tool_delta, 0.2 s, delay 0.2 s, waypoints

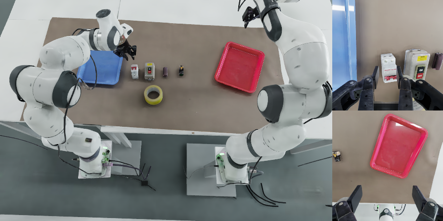R 435 756 713, 1 100 -3, 100 -1 -2, 88. L -201 1032 727, 19 98 -1, 98 -19 3, 36. Camera 1142, 1 94 35, 100 -2 0

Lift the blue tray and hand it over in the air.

R500500500500500500499 L507448488489499505499
